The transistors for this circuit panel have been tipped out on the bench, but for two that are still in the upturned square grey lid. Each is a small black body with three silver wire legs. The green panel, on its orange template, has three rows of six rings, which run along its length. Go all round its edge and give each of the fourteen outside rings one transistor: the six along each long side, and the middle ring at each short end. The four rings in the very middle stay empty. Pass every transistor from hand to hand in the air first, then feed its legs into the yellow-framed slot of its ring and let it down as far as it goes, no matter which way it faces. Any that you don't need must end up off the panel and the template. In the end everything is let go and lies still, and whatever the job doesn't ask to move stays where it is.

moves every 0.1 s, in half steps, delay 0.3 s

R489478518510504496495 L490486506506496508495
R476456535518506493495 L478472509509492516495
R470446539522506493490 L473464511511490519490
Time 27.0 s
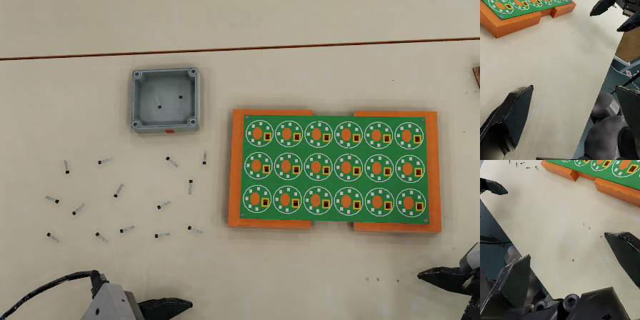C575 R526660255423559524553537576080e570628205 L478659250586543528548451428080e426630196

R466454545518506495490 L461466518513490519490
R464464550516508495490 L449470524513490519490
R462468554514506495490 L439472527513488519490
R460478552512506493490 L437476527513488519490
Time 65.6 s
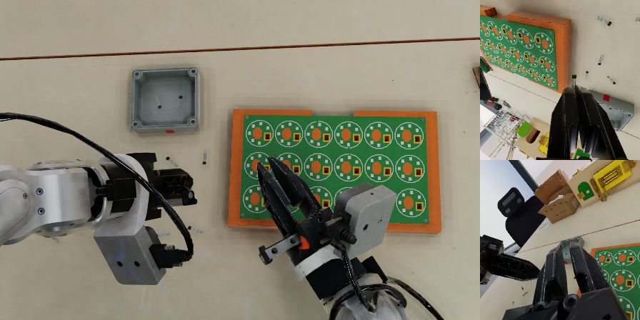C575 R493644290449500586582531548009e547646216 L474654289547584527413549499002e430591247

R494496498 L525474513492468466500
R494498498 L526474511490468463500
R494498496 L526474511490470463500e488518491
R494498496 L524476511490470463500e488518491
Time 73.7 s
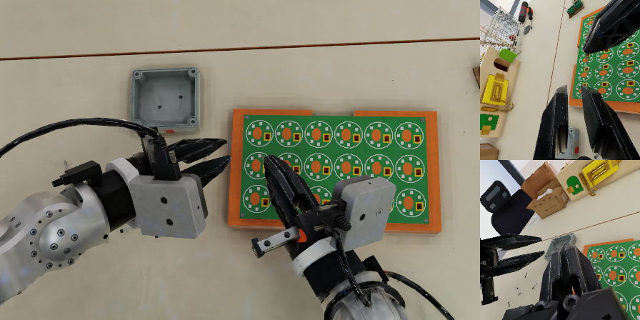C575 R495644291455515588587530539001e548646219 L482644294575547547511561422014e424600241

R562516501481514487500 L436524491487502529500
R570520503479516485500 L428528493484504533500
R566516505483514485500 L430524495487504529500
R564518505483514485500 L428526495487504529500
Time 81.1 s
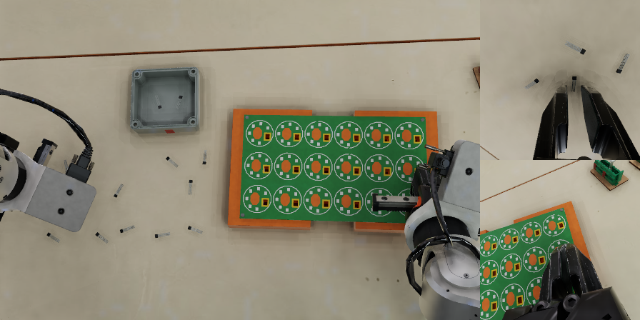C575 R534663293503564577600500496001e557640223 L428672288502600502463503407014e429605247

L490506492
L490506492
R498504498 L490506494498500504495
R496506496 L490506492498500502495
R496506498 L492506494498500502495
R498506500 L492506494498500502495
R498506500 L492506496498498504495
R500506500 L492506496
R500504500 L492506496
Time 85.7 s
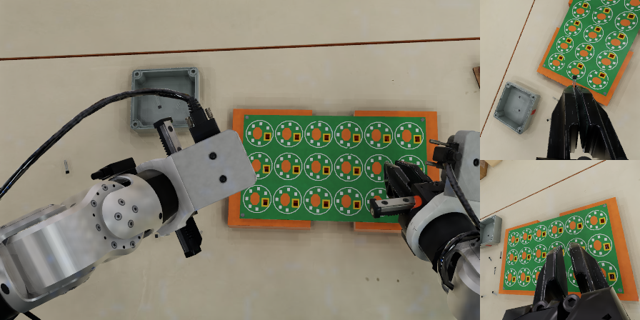C575 R522652291467561572594529518008e560637226 L486649290549576544542523413002e429603247

R426476489498474536500 L512490503505496488500
R436478493501476530500 L508492500502500494500
R454486498501484522500e475512511 L504492502
R462490500501486520500e476514507 L502494502
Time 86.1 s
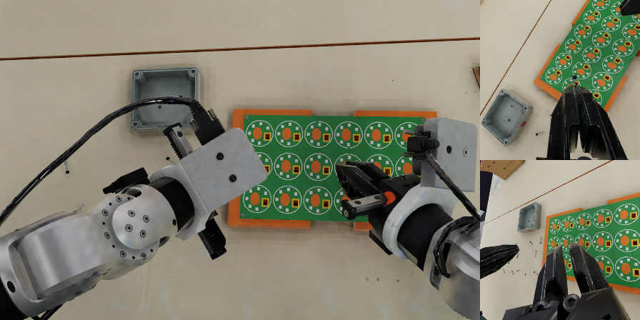C575 R508646289444554563582548531008e557637230 L489648291553569549550520416002e429606247

R468492503503486520500 L502494502
R474494503503488516500 L502494502
R478494503503490514500 L502494502
R484494501502494510500 L502494504
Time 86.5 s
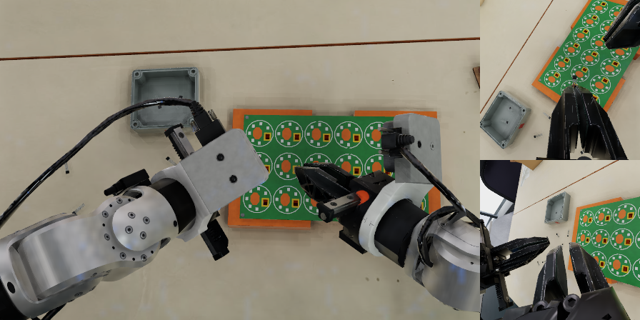C575 R501644288432546558572558538008e553639231 L489648291554569548550520416002e429606247

R486496503504494510500 L502494502
R484496503503492512500 L502494502
R482498505503490514500 L502494502
R486498503501492512500 L502494504
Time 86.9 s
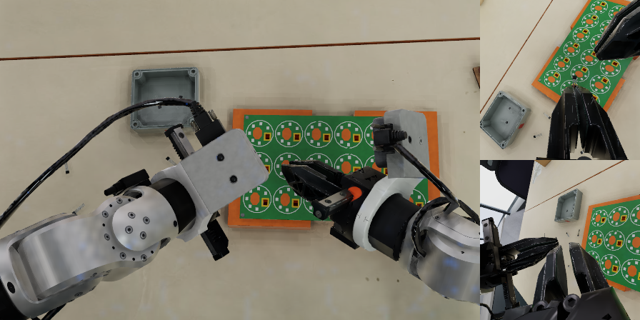C575 R498644289426539555565563543008e552640231 L489648291554569548550520416002e429606247

R488496503503494512500 L502494502
R488496503503494512500 L502494502
R490496504502496508500 L502494502
R494500502 L502496502
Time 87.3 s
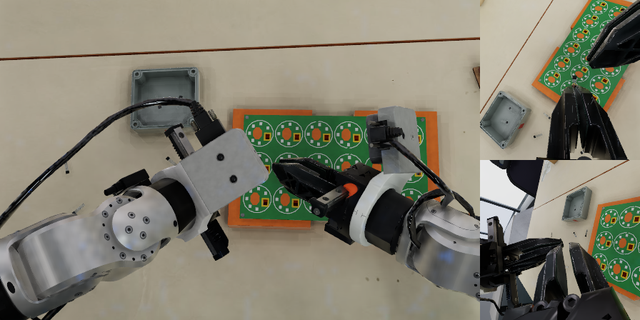C575 R496644289421533551558567546008e552640231 L490648291554569548550520416002e429606247

R496496500 L502496502
R496494500 L502496502
R496494500 L502496502
R496494500 L502496502
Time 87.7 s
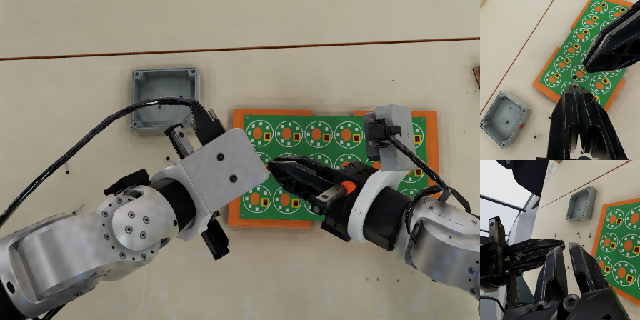C575 R495644290419531551556568547008e551640231 L490648291554569549550520416002e429606247

R496494500 L502496502
R496494500 L502496502
R496494500
R496494500
R498494500
R498494500
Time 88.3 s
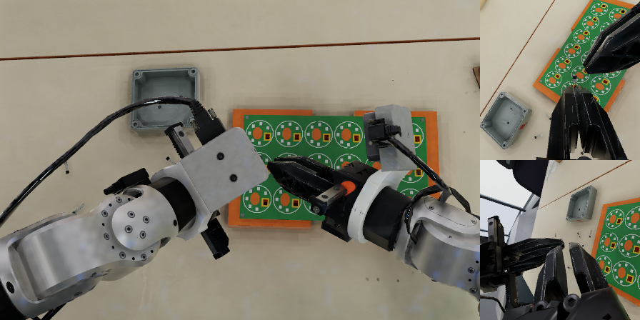C575 R495644290419531551556568547008e551640232 L490647291554569549550520416002e429606247

R498496500
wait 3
R494498502
R490500506
R486502507
R492504508
R494506506
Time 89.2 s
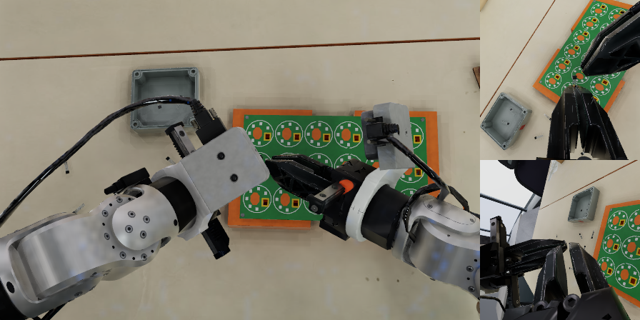C575 R493643290419529550554569548008e551640232 L490647291554569549550520416002e429606247

R494508508
R496506506
R500504502
hold
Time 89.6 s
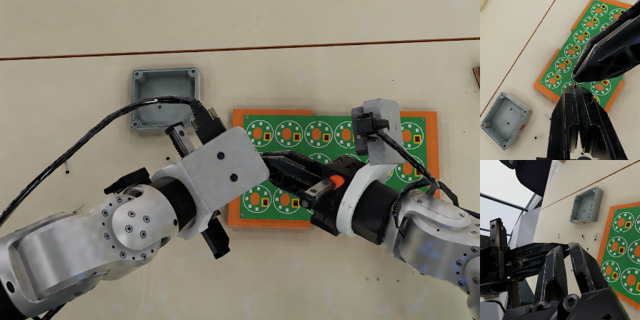C575 R492644291419529550554569548008e550640233 L490647291554569549550520416002e429606247

hold
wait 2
R500502500500500500495
R500502500500500500495
hold
